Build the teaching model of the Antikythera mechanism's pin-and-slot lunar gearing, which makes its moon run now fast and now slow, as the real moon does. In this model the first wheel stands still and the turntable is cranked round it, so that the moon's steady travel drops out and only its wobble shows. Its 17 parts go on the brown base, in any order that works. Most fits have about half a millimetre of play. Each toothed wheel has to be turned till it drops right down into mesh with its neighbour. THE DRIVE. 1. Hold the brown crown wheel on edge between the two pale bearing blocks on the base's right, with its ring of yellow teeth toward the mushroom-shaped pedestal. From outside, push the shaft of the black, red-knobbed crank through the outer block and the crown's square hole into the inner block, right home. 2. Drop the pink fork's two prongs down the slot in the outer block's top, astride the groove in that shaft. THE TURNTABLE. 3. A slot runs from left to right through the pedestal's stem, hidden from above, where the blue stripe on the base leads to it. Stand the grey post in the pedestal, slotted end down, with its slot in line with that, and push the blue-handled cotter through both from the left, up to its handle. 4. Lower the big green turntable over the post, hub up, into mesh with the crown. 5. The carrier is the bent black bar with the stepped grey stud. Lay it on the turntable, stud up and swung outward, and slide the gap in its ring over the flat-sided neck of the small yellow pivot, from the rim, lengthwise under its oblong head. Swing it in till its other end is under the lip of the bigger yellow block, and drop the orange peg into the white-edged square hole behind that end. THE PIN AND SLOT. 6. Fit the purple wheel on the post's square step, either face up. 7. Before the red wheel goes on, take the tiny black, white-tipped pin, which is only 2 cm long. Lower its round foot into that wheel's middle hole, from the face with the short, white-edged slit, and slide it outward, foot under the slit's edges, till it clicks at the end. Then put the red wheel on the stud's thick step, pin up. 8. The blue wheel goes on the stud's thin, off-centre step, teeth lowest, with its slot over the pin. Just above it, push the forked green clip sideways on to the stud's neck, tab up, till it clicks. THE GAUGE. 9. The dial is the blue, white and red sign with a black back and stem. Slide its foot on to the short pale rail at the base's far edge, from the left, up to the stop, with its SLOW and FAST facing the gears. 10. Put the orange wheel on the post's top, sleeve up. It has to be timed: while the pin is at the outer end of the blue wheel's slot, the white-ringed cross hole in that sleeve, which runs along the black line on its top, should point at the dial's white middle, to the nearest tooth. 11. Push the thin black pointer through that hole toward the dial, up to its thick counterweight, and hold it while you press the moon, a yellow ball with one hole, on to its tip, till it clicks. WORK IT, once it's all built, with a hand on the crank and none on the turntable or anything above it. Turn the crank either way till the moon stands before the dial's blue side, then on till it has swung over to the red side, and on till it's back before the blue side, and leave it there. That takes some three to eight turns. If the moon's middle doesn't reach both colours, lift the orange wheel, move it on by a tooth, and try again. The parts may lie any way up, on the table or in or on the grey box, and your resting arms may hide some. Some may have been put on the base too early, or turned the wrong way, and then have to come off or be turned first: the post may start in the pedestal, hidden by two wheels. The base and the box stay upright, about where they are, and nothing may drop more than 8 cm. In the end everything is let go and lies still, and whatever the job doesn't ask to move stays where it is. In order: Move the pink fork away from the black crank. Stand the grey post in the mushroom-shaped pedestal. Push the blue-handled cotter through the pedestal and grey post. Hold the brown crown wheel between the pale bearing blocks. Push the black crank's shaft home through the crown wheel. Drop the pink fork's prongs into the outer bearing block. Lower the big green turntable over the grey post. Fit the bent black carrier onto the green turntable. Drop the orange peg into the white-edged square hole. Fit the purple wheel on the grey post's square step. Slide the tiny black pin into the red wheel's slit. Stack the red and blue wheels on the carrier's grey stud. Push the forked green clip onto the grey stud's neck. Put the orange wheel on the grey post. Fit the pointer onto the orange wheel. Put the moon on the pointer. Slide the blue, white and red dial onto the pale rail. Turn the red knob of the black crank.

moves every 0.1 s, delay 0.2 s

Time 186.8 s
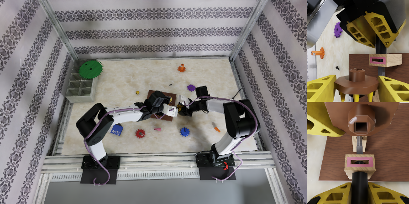C560 R530729364422561514518501598015 L521715367560562551485571432044

R514500495
R515499495
R515499495
R512499495
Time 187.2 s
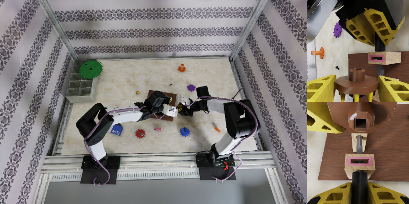C560 R532729364422560514517498599016 L521715367560562551485571431044

R510499495497502501490
R509499495497502501490
R509499495497502501490
R509499495497502501490
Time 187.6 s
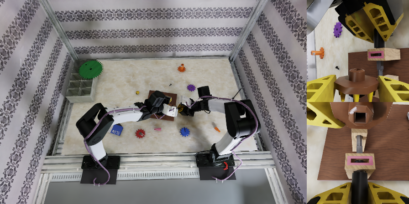C560 R533729364421560514516498599016 L521715367560562551485571431044

R508499495497502500490
R505499496
R503499497
hold
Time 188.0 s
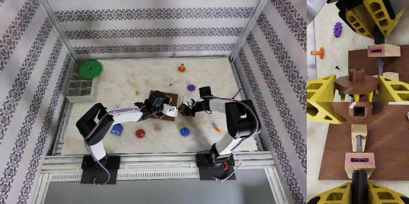C560 R535729364421560514517500598015 L521715367560562551485571431044

hold
hold
hold
hold
